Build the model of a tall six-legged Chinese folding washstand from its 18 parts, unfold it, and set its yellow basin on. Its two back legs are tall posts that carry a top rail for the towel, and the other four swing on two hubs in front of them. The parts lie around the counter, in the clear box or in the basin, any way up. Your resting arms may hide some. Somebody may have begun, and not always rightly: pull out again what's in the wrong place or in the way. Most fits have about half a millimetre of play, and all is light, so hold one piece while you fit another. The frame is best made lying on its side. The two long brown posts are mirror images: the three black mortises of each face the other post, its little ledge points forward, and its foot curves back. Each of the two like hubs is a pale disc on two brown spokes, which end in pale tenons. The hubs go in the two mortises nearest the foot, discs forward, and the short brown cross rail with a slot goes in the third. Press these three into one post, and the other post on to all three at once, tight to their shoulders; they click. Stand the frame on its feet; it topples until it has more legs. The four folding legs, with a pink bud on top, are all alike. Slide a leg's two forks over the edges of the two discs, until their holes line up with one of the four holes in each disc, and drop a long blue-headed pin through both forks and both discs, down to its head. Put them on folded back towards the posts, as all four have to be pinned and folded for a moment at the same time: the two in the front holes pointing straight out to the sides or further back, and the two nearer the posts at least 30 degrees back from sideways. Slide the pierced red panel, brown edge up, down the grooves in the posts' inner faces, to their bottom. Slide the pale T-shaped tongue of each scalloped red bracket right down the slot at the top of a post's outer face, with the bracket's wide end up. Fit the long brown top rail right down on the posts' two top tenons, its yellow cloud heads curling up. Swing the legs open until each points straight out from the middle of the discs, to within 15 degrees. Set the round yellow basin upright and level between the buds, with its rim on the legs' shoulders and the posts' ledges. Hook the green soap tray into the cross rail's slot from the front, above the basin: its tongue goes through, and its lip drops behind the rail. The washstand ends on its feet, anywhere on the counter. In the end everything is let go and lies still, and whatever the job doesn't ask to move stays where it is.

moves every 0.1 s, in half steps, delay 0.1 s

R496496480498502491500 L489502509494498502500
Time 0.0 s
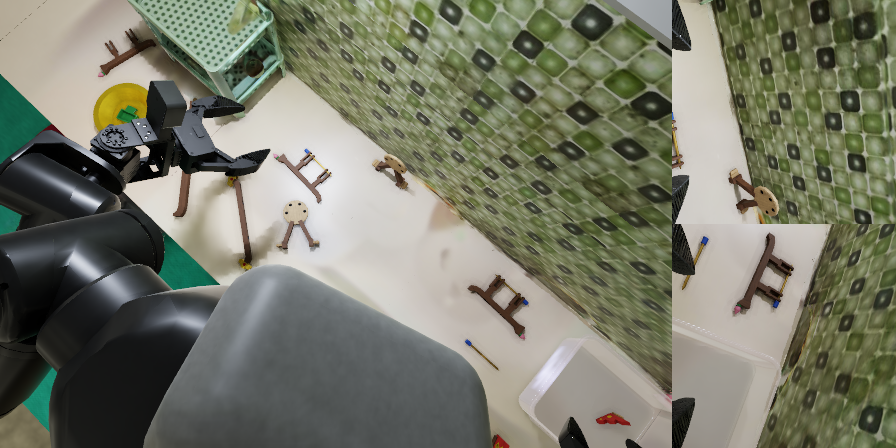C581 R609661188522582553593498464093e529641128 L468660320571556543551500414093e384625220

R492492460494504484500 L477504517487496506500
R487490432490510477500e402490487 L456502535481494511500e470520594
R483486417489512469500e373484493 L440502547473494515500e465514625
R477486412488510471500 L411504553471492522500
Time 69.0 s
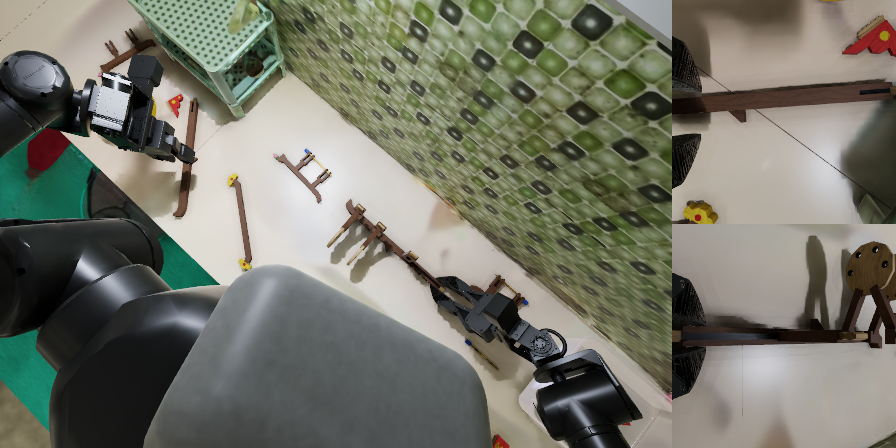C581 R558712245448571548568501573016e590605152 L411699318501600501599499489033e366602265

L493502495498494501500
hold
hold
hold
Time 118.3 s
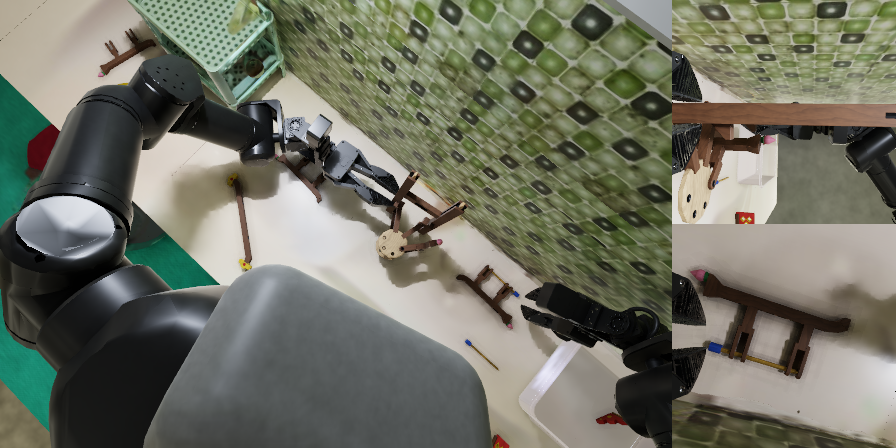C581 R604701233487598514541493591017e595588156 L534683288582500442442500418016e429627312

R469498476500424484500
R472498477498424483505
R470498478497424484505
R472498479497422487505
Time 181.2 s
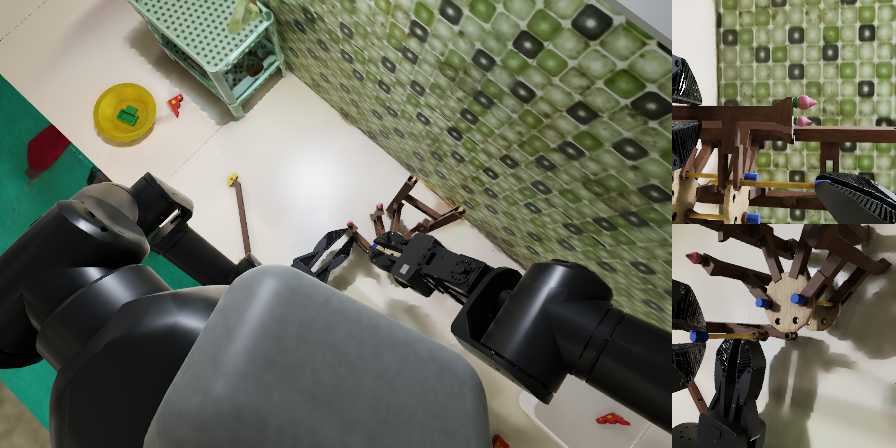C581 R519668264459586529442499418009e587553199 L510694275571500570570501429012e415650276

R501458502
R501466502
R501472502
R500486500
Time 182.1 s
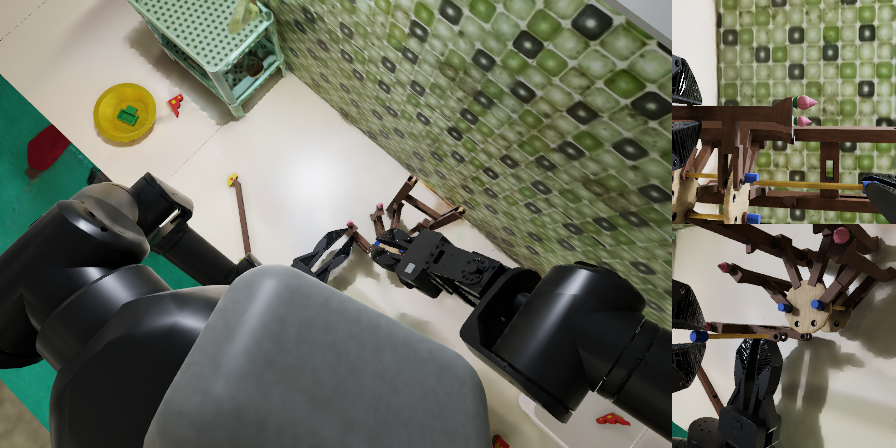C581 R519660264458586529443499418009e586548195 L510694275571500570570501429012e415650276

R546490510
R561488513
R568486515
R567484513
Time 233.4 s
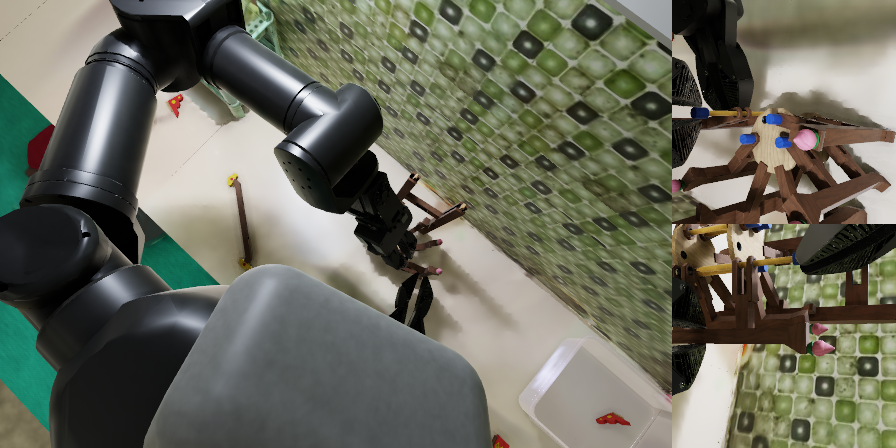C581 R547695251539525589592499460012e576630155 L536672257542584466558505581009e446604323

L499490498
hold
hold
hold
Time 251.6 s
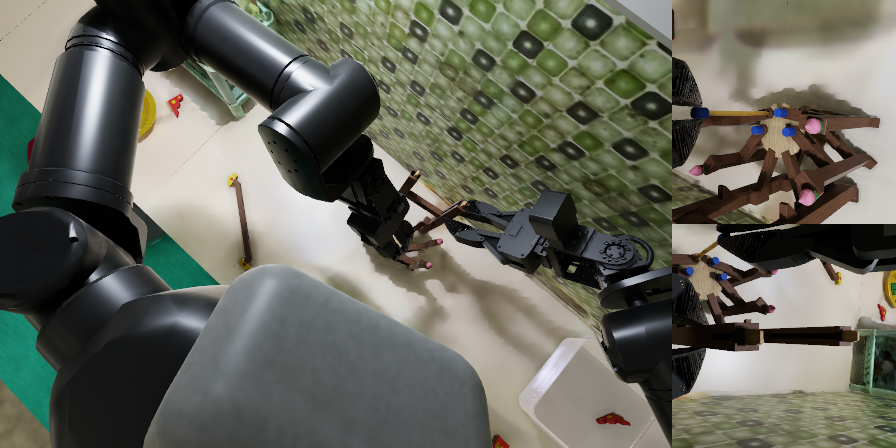C581 R551660277442571541558500581016e597591168 L532664261541586470559501581009e445596326

L499504498
hold
hold
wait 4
L498508501
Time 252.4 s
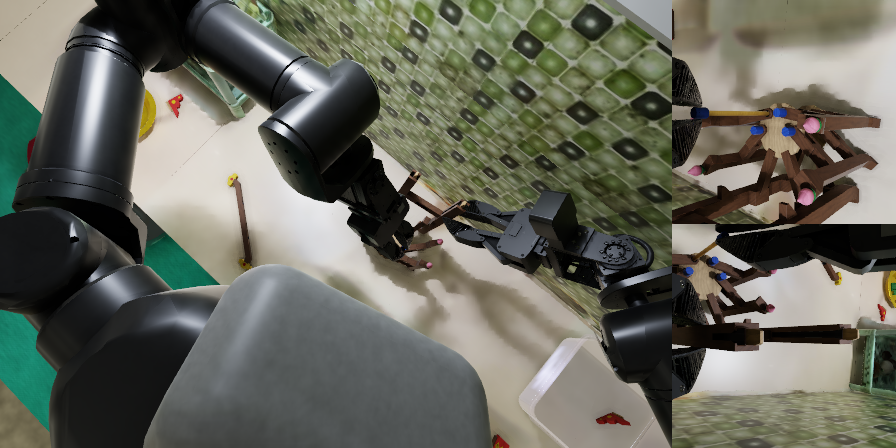C581 R551660277442571541558500581016e597591168 L532665261541586470559501581009e445596326

L500510500
L500518500500498500492
L502524499
L502528499
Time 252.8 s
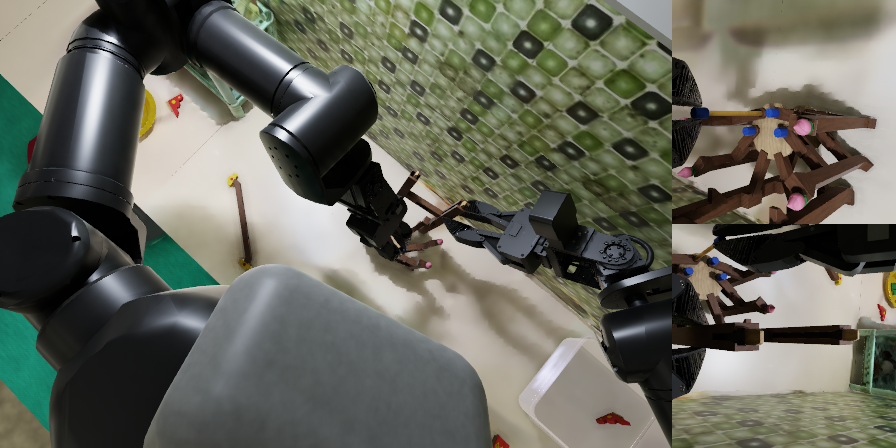C581 R551660277442571541558500581016e597591168 L532668261541586470558501581009e444598325

L502530499
L502530499
L502530499
L502530499
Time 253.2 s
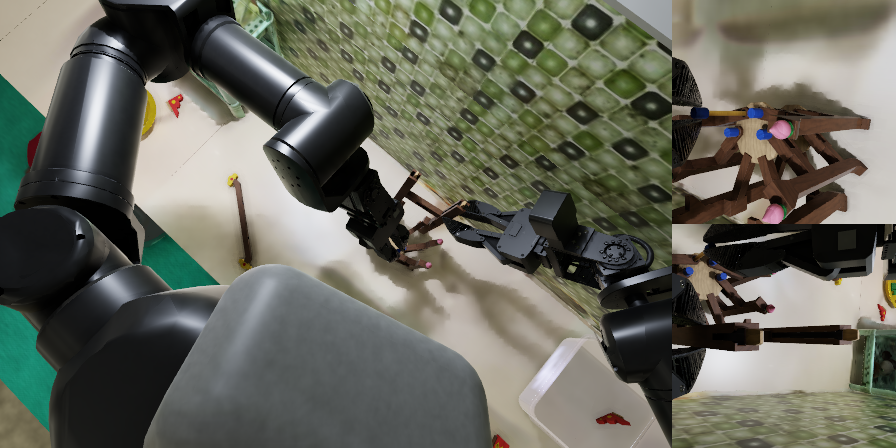C581 R551660277442571541558500581016e597591168 L532674261541586470558500581009e444601325

L502530499
L502530499
L502528499499498498492
L502524499
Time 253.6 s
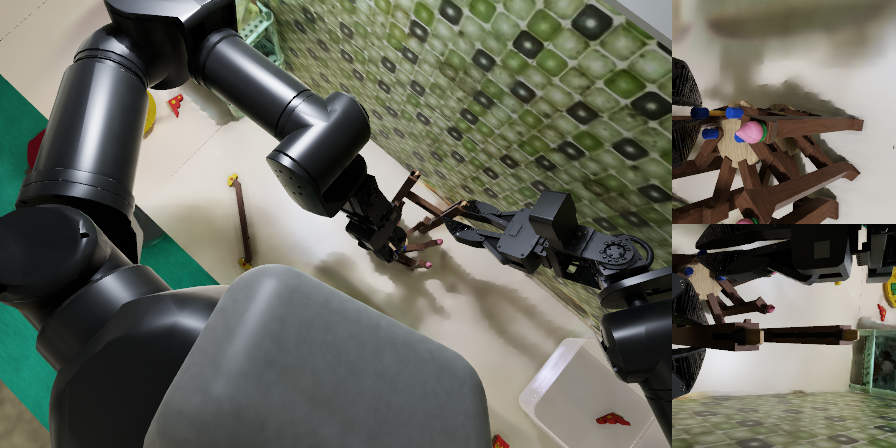C581 R551660277442571541558500581016e597591168 L532680261541586470558500582009e443604324

L502520499e500500500
L502512499e503494500
L500504500
hold
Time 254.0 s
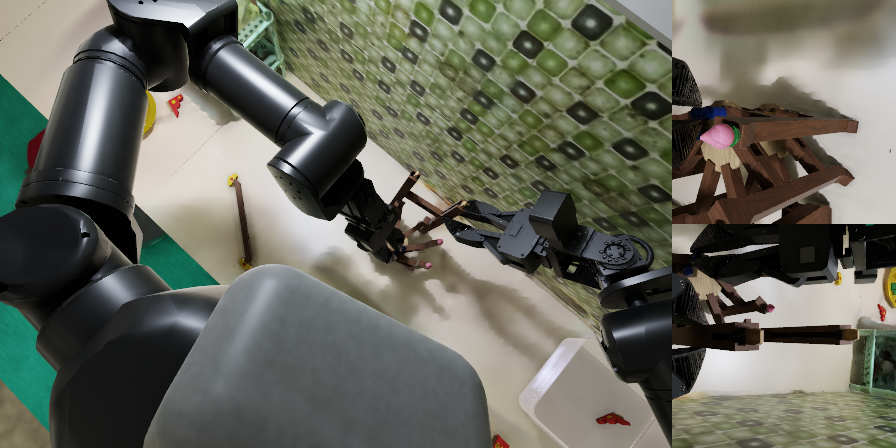C581 R551660277442571541558500581016e597591168 L532684261542586470557500582009e443605324

hold
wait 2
L501498502500500500514
L501498502500500500507
L503498500500500500505
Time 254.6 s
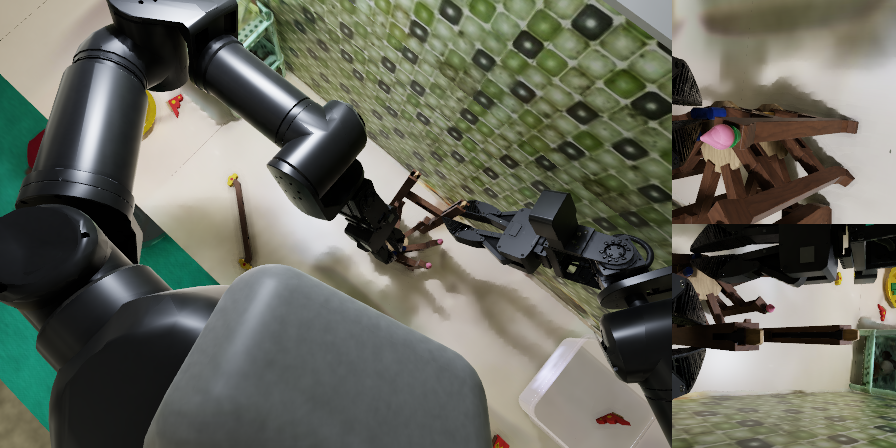C581 R551660277442571541558500581016e597591168 L532684261542586470557501582013e443605324

L503500500
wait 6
R500500500500500500524
R500500500500500500524
R500500500498500501521
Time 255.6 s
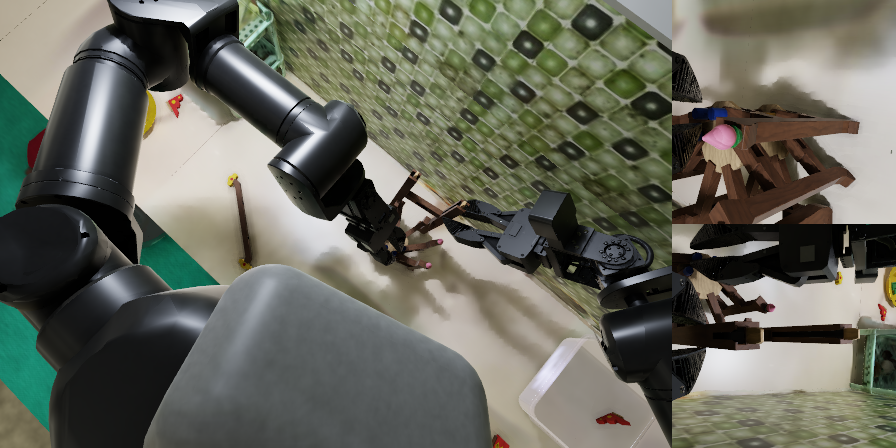C581 R552660277443571541559500581024e597591168 L532684261542586470557501582016e443605324

R497496500500498500509
R497496500
R497494500
R496494501
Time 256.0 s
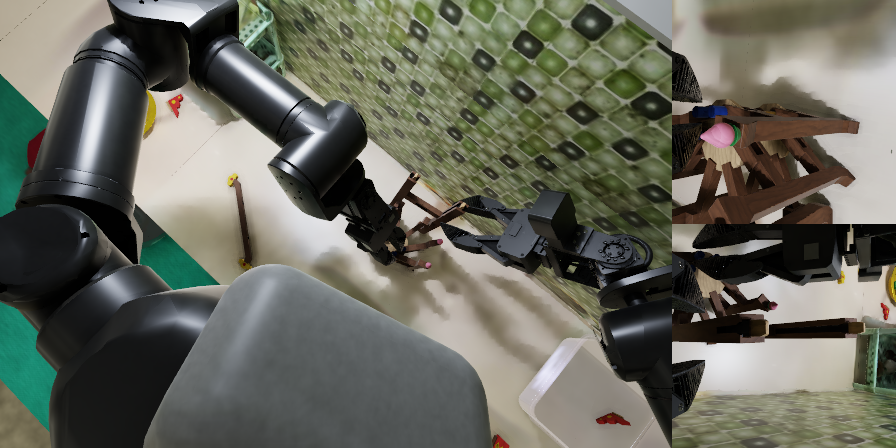C581 R552661277443571541558500581038e597591168 L532684261542586470557501582016e443605324

R496494501
R497494500
R497494500
R497494500
R497494500
R497494500
R497494500
R497496500
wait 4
L495492504
L491482505
L487464509
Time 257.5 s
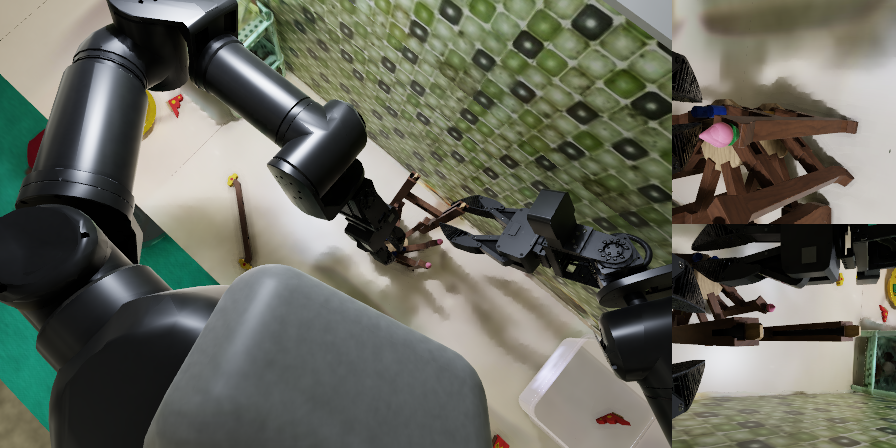C581 R551660277443571541558500581038e597591168 L532683261542586470557501582016e442604324

L485450513
R507492496 L489438515
R513484491 L490430513
R524474485 L498434510
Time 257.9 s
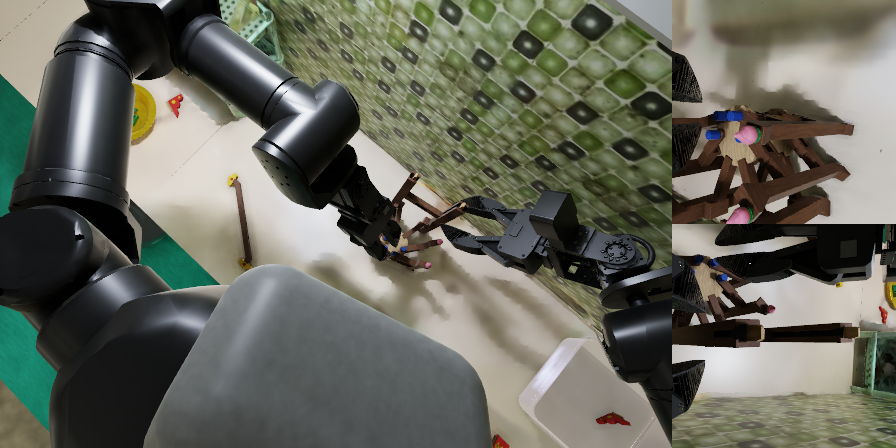C581 R552659276442571540558500582038e597590167 L528674263541586469557502582016e439599325

R529468478500502500500 L501444507
R536478459494510500500 L503468503
R536490440487514498500 L503486503e500482503
R532512412479524497496 Le498488501
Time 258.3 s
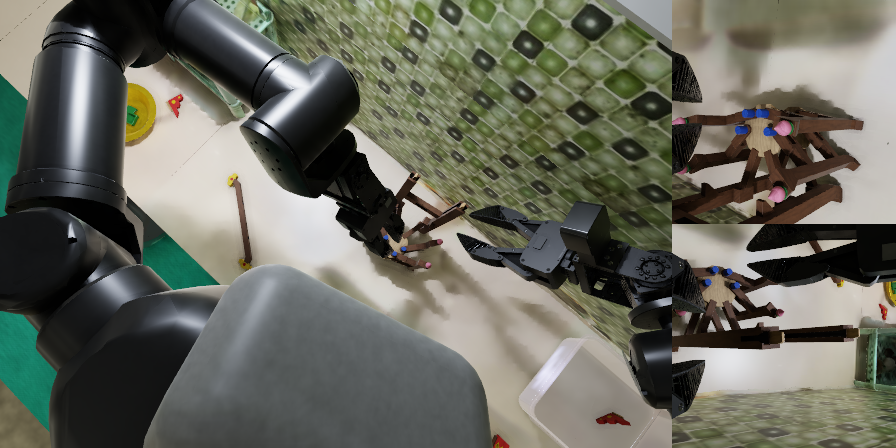C581 R558655269444572541561503579038e596587159 L528665264542586470557501582016e439594326

R529528393475532495500
R529542377472536495493
R528546373472538495495
R528548370474542494493
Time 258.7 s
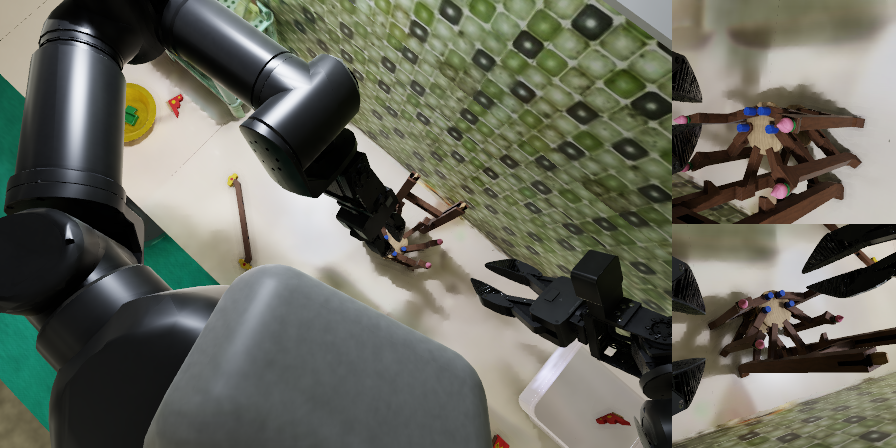C581 R565661247456581538578514561034e590584143 L529665264542586470557500582016e439593326

R528548370475544492495
R527550369475544492492
R527550369478544493494
R527550366481546493493
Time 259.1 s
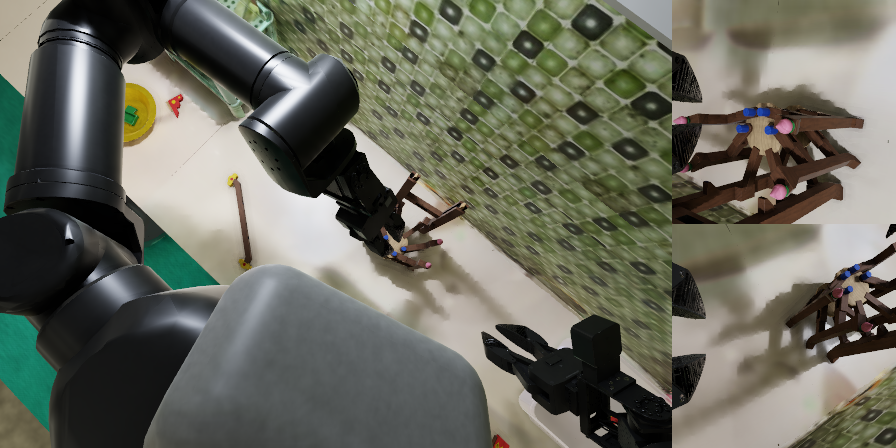C581 R572671221473590535594517530027e579582125 L528665264542586470557501582016e439593326

R527552366481548493500
R526552364483548493500
R524552366485548492500e397498436
R526554362487550490500e389502442
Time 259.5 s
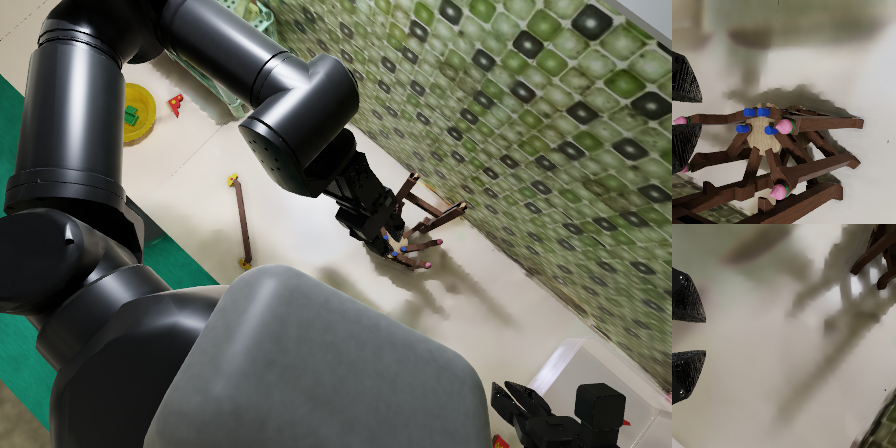C581 R578680194490595530599512495022e561579110 L528665264542586470557501582016e439593326

R525550370491550489500
R523548374492548491500
R522548378493544492500
R516538405496534493500
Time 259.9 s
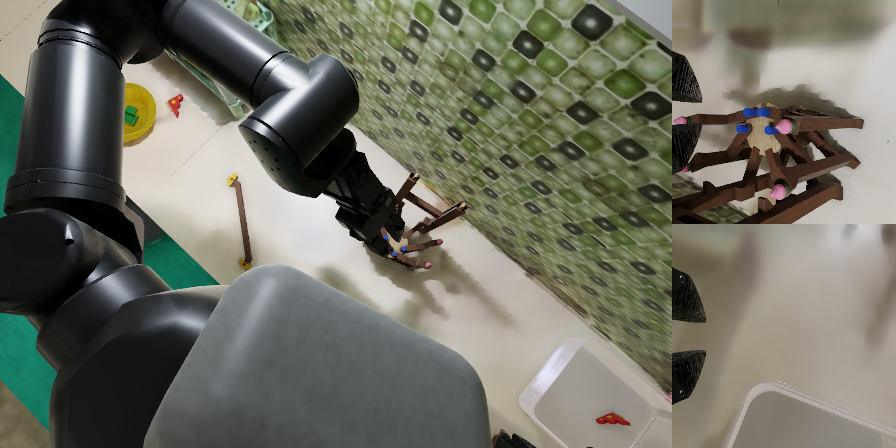C581 R584690169507596526592504462022e541579101 L528665264542586470557501582016e439593326

R510528426496526495500e444510490
R503514463499512498500e469512495
R502506487
hold
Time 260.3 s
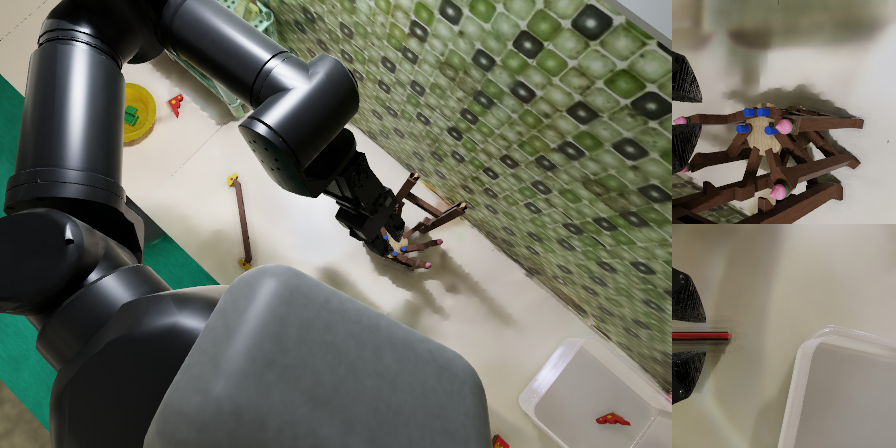C581 R586694157513596523586500449022e531579099 L528665264542586470557501582016e439593326

R500502497
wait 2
R502502496
R502502496
R500500497
hold
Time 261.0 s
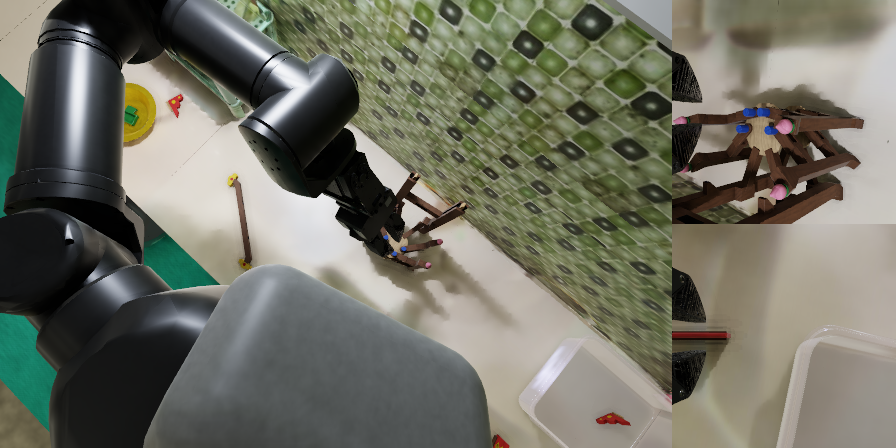C581 R586694157513596523586500448022e532580099 L528665264542586470557501582016e439593326

hold
R500512500
R500524500
R503536503
R502544506
R502542506
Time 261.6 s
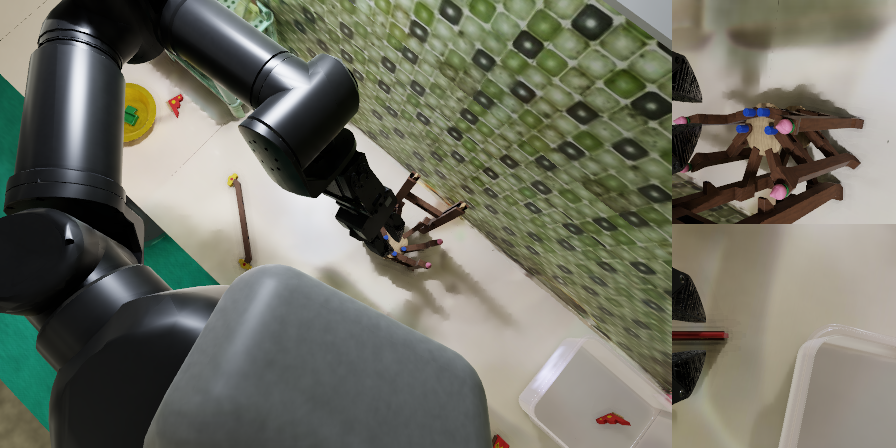C581 R587699158513596523586500448022e534582099 L528665264542586470557501582016e439593326

R502536506
R504526505
R503518503
R503510500
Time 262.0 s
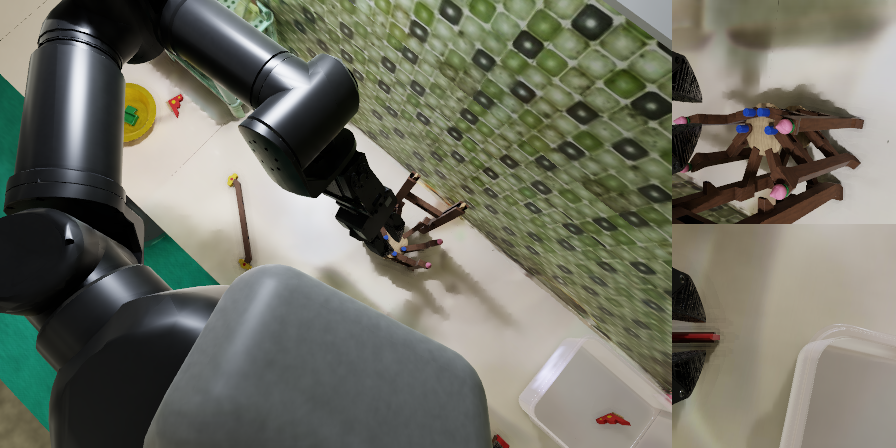C581 R587706159513596523586501448022e538585100 L528665264542586470557501582016e439593326

R502504499
hold
hold
R502502499499500498479
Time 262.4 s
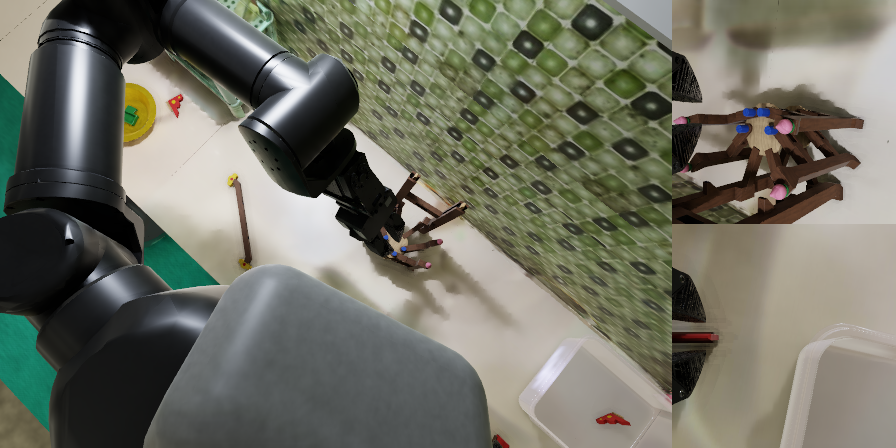C581 R587706159513596523586501448022e538586100 L528665264542586470557501582016e439593326

R502502499499500498479
R500500500500500500486
hold
hold
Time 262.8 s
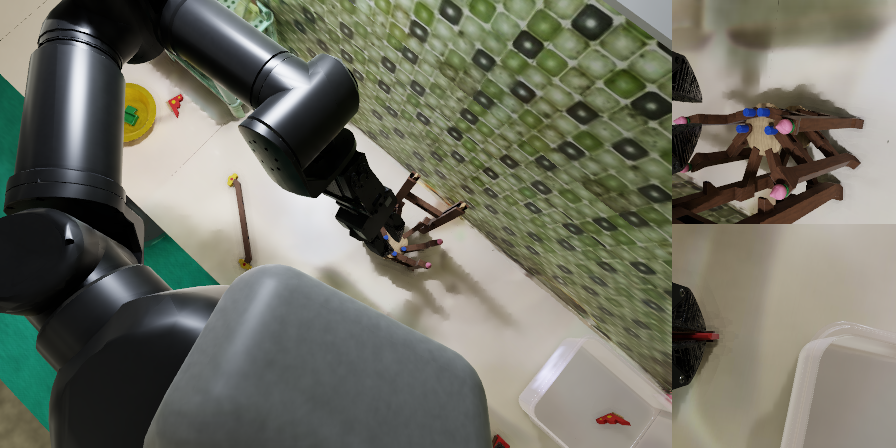C581 R587706159514596522586500448005e538586100 L528665264542586470557501582016e437593326

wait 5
R500490500 L494496500492496497500
R500478500 L490492498485490495500
R492462512506502500496 L483488502474482491500
R483450523511502504496 L479480497464480489500
R467444544525504508496 L470480502457476490500
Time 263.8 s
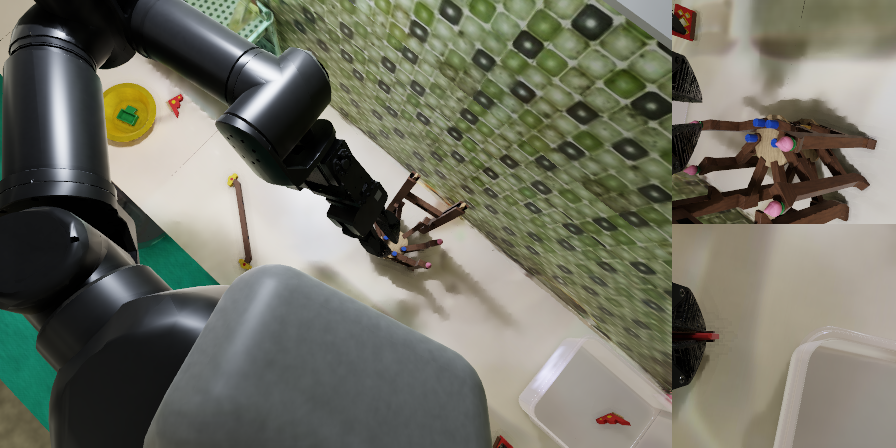C581 R586701161513596525585502448005e534584099 L526662263549578461551510585016e426594325

R459442559533508508496 L469476501450474488500
R443444575541510514496 L466478503447476490505
R437444589548510516496e418520500 L462484501447478493505
R432446593550510518496e419530504 L464484504448480495506
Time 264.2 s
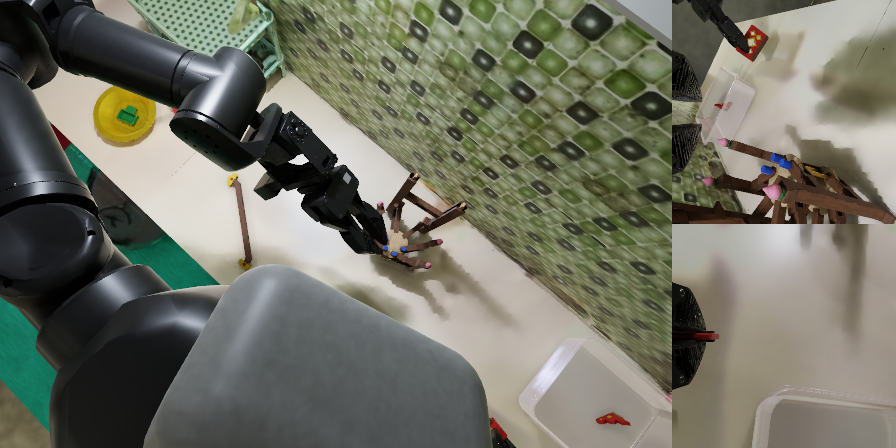C581 R577689175507587549582523447005e523582098 L521655261563555445540538584017e403594318

R433446597551510519496 L463486506445482497500
R433446597551508519496 L466484503444486496500
R432448593550508521496 L466486503443488499500
R430446597551506522496 L469488501446492499500
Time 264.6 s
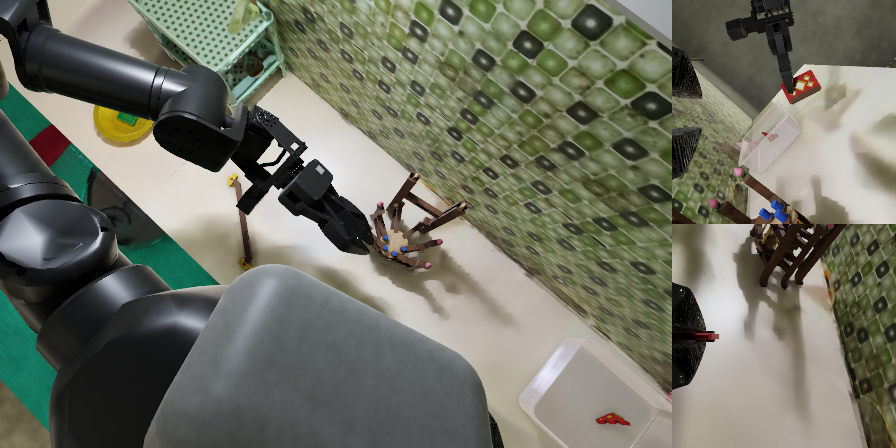C581 R563678194500564577574552456005e509588100 L514649261571527435535567566022e393592312

R430446597552504524496e453558519 L473488499449494499500
R430444597551504525496e457566524 L486492493459496498500
R436446597551504525496 L497496487469498501500
R435444599551500525496 L504498483482500500500
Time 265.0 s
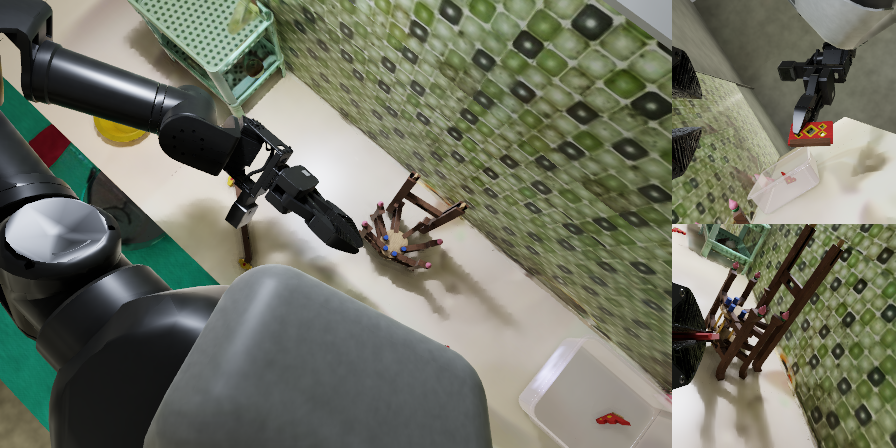C581 R549666214494532595562575478005e501598103 L510646260573504432534584542022e393594311

R433444597551500525496 L510502484492500499500
R433442597551498525496 L508502491
R430444597551496525496 L502504496
R438446590546496523496
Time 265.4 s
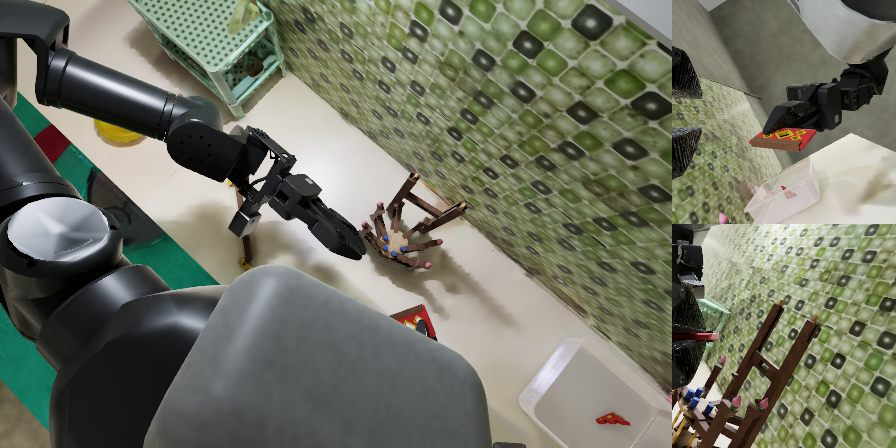C581 R535654233491496599548587508005e497613110 L512645258573499432535586536022e394596312

R443450584544494523496e508576546
R457462563533494517496e520558533
R464474547523494512496
R481486524514498507496
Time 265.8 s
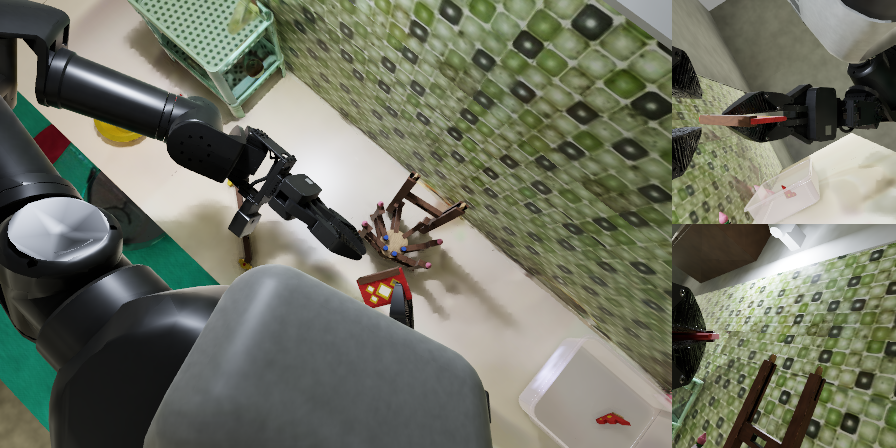C581 R525645247490468594536587533005e498626118 L512645258573499432535586536022e394596312

R492496509e508508503
Re512500495
hold
hold
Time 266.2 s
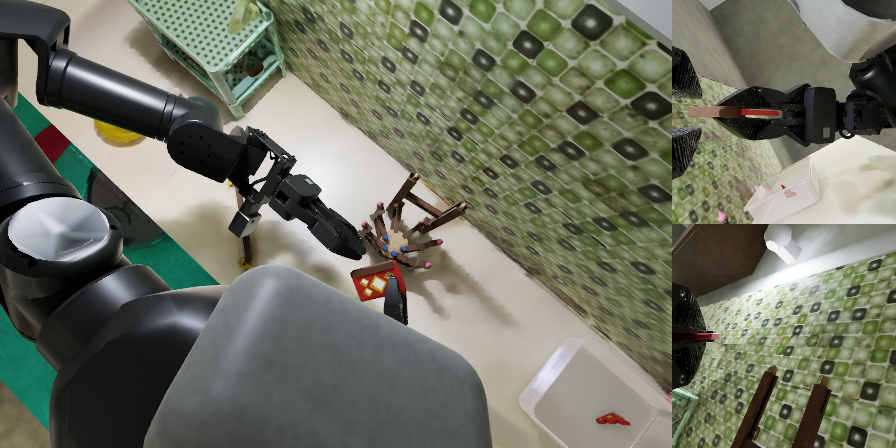C581 R524644249490464593534586537005e498628119 L512645258573499432535587536022e395596312

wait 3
L505500493
L511500488
L517498477500500500500
L521498472502498499500
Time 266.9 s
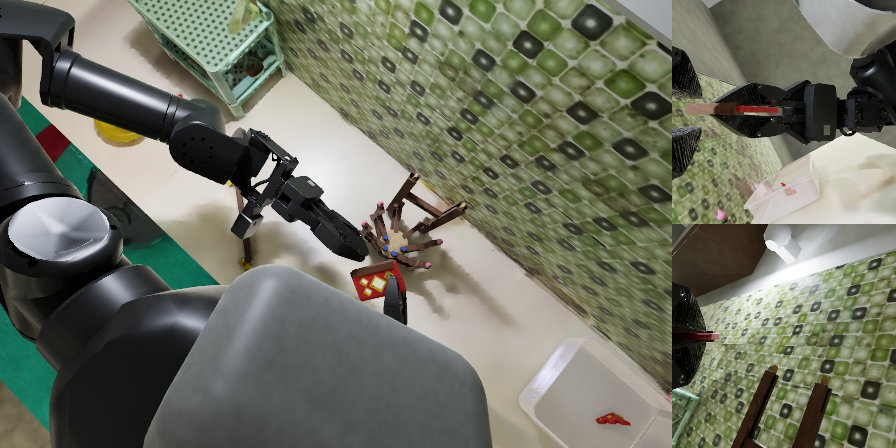C581 R524644249490464593534587537005e499628119 L513646257574500433534586537022e395597312

L522496470
L521496472
L517496480
L511496485
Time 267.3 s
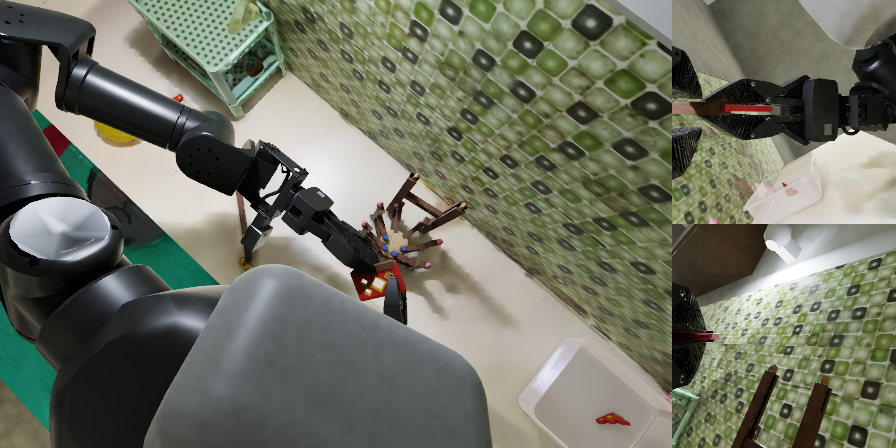C581 R524644249490464593534587537005e499628119 L518646252575500433534586538022e398600313

L506498492
L502496496
L500496497500502500478
L500498497500502500478
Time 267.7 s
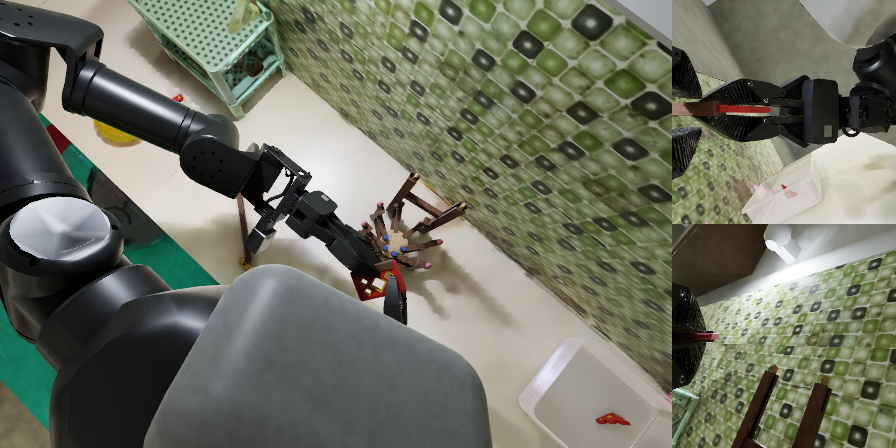C581 R524644249490464593534587537005e499628119 L519646251574500433534586538018e399602314

L502496499500500500486
L500496500500500500491
L501498502500500500491
L501498502500500500491
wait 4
R500498500500500500514
R500498500500500500510
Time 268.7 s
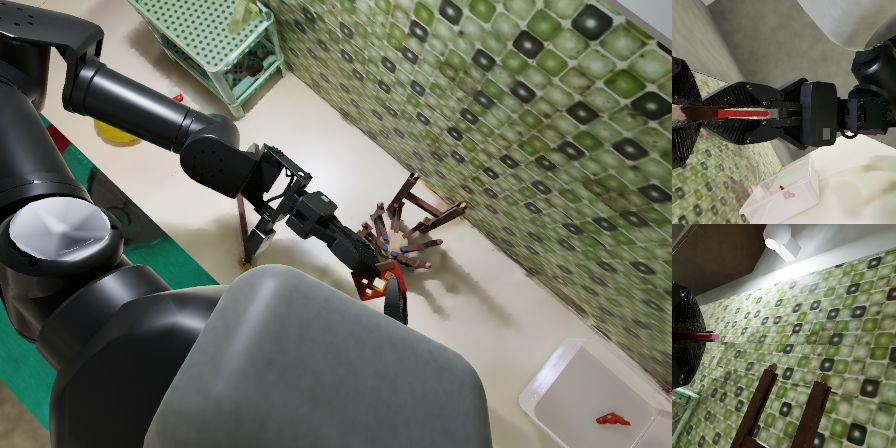C581 R524645249490464593534587537005e499628119 L519646251574500433534586537010e399602314

R500500500500500500508
R503504500
R503506500
R503506500
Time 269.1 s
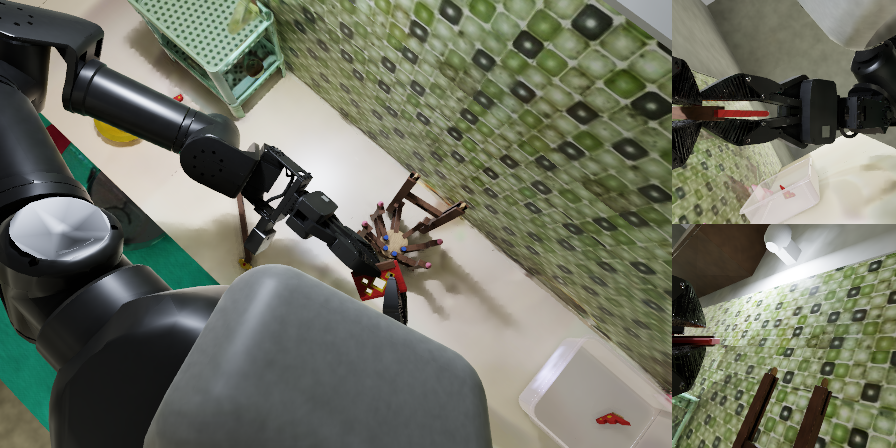C581 R523644249490464593533586538014e499628119 L519646251574500433534586537010e400601314

R503506500
R503506500
R503506500
R503506500
R503504500
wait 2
R502506490
R503508482
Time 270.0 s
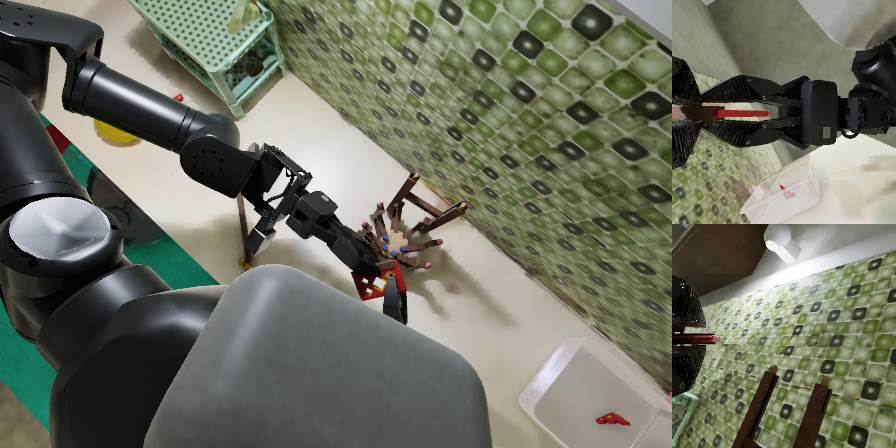C581 R524644249490464593534586537014e499628119 L519646251574500433534586537010e400601314

R504514468
R505518456e523476472
R511520451495502494500e522466465 L504478505508500501491
R511520448491504489500 L509458511514500501491
